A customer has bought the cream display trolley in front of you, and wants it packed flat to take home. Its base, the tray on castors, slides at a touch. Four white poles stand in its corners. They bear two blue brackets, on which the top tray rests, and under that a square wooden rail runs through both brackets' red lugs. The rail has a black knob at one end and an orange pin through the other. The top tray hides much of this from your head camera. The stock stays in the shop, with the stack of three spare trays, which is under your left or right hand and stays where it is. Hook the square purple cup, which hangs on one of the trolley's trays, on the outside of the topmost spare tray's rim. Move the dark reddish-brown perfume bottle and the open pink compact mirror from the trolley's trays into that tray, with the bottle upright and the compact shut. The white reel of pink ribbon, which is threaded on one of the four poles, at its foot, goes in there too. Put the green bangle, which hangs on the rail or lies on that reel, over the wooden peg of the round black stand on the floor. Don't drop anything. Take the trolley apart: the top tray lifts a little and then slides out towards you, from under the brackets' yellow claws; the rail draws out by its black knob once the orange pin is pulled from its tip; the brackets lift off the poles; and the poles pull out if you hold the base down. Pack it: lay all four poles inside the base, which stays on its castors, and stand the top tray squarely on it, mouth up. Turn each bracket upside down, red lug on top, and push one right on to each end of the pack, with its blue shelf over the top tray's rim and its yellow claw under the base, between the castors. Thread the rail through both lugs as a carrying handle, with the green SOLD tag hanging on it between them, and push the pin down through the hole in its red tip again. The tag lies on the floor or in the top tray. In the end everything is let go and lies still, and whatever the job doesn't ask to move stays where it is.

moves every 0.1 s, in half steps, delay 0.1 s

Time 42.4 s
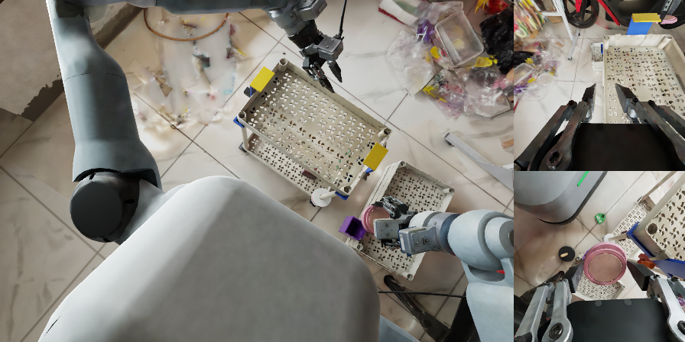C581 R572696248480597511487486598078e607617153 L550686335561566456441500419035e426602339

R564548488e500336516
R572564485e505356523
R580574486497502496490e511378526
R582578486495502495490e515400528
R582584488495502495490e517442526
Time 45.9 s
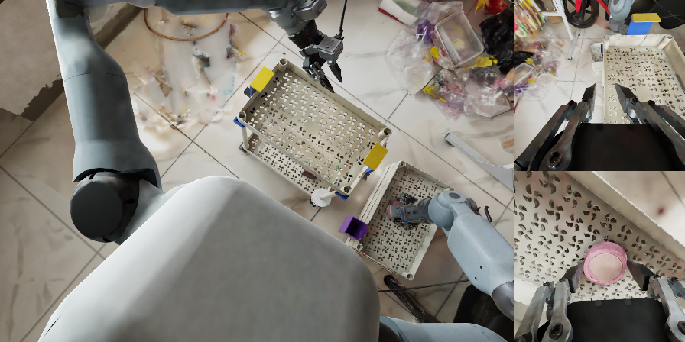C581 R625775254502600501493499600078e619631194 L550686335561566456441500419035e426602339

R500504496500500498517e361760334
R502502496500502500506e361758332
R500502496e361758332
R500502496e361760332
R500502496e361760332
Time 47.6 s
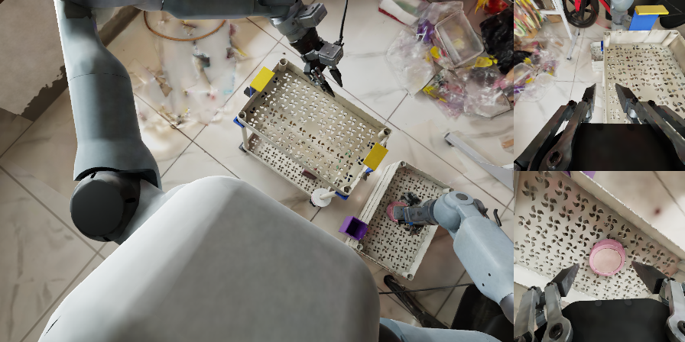C581 R625768253502600500494500600095e619627191 L552691334561566456441501419035e428604340

R504458502 L500530496
R502468502 L500524498
R500474502 L498520500
R498480504e502476504 L498516500
R500486504e503478512 L498512500
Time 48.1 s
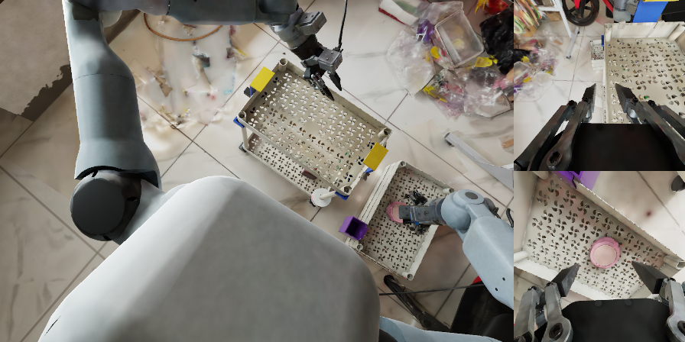C581 R625760253502600501494500600095e620620190 L553696334561566456441500419035e430607341

R502492502 L500512500
L500516500
L500520498
R500498504 L498516498
R502498504 L498512498500500502465
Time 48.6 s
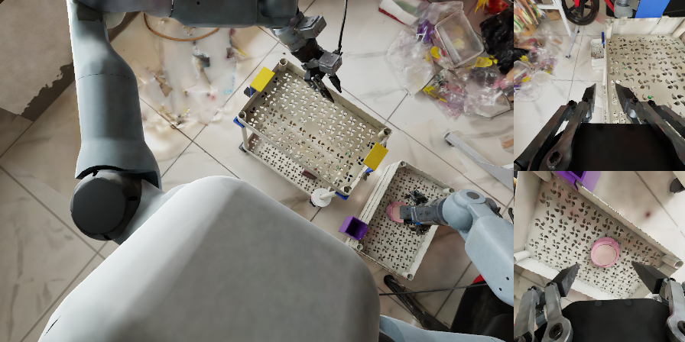C581 R625759253503600501493500600095e620617191 L554699333561566456441500419035e431608341

Re501490512 L498508500500500502465
Re501490512 L498508500500500502475
L496506502500500500494
L496504502
L496506500
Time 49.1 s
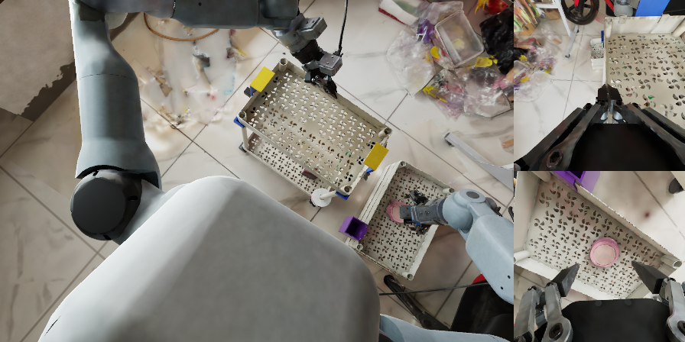C581 R625758254503600501493499600095e620616192 L554700333561566456441500419002e432608341

L496506502
L496506502
L496506502
L496506502
L496506502
R483478510505504513460 L496488502
R466456518511510526460 L496474500
R465444524515514530460 L484470482
R463442526513514530465 L474472463
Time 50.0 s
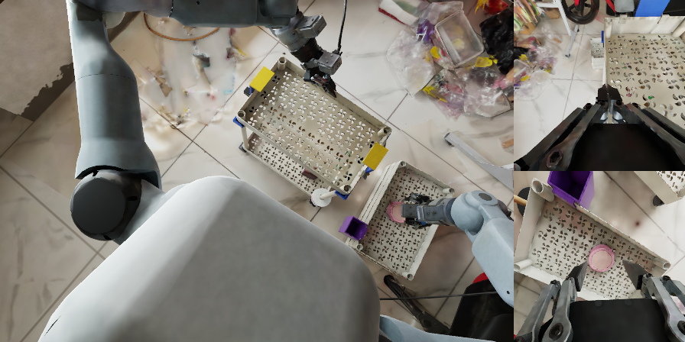C581 R620753256491599505498494600061e620615188 L553698333561566456442500419002e430607341

R465442526511514527477 L462482445
R467442526511516527488 L457490436
R467444524511516527500 L456494432
R467444522509514527500 L456494432
R465442524509516527500 L456494432
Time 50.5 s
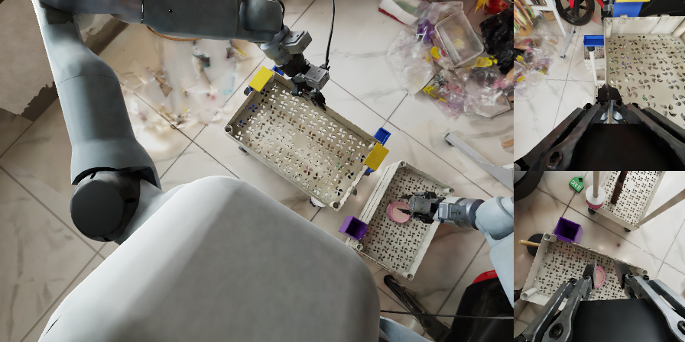C581 R609739261466593517515487598033e618613180 L544696321561566457442500419002e418605338

R467442524509516525500 L456494432
R465444522507516527500 L456494432
R461444523507516527500 L456494434
R463446524507516527500 L453490442
R463444524507516527500 L448488449
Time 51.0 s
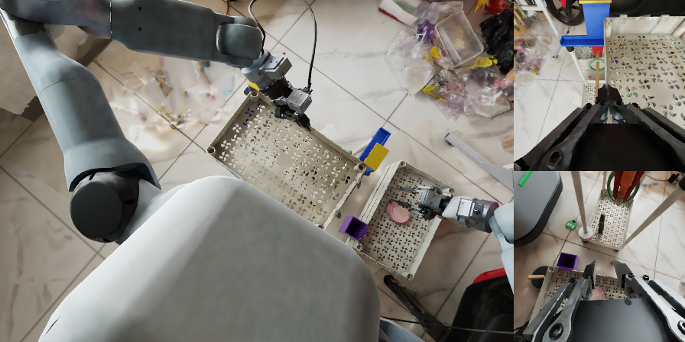C581 R600725267448580529533487593033e617613174 L532695306561566457442500419002e405605333

R463444524507518527500 L447480486502500500499
R461446523507518527500 L446472516502498500499
R459446521505518529500 L450462534504492497499
R459446521505518529500 L452458534504488497499
R459448521505518527500 L450456528504488497499
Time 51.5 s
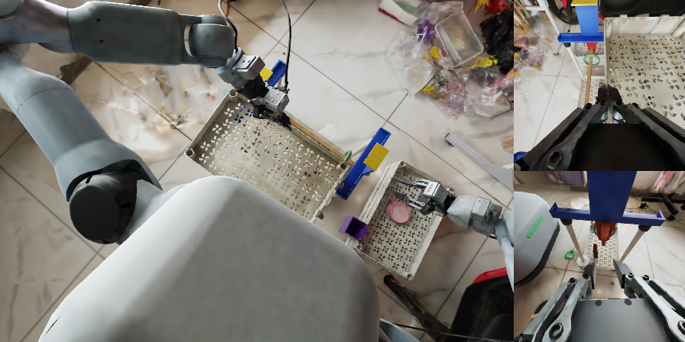C581 R590710274436563543551493586033e615614170 L519690308563567460445502417002e389607322

R457450521503516529500 L450454530507488495499
R473470511502508516500 L448456530507486495499
R490494501 L448456528505486495499
L452454528505486495499
L450456530505486495499
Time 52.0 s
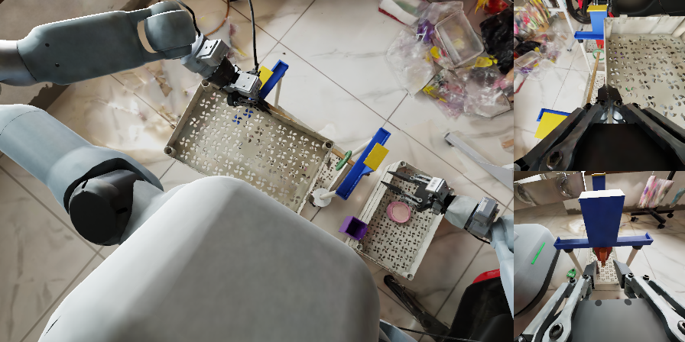C581 R584703278432553551559500580033e614614167 L505681316569567471456507411002e371616304

L448458530505486495499
L448460530505484495499
L446462530505484495499
L444466529503484494499
L444468531503484494499
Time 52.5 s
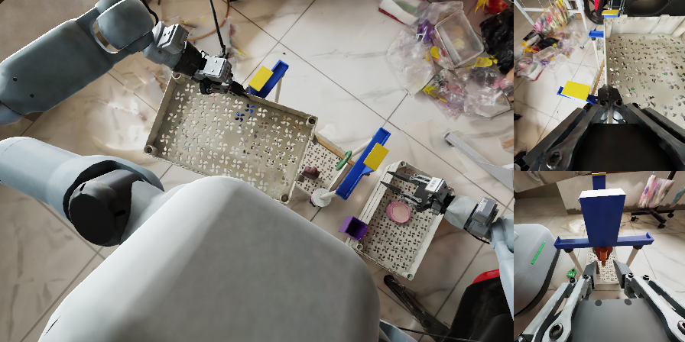C581 R584703278432553551559500581033e614615167 L491673323574565482468511406002e362628284

L440472531503482494499e491550428
L438474533503482494499e495548427
L438476533503482492499
L437482535503480494499
L434488532501480494499
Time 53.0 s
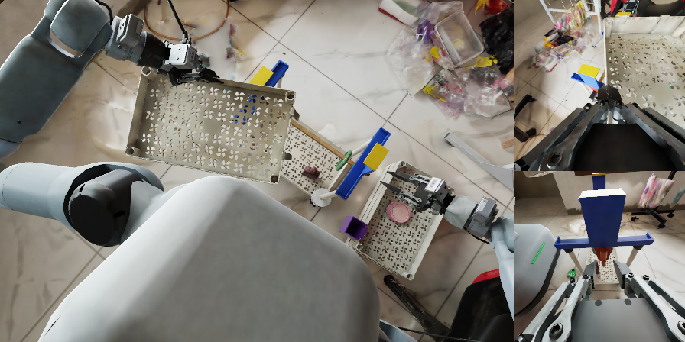C581 R584703278432553550559500581033e614615167 L475667331579562495483513402002e360639267

L434492528501480494499
L432500530500480496499e497496441
L430504528498480496499e495486445
L430506528497480496499
L432514526497480496499
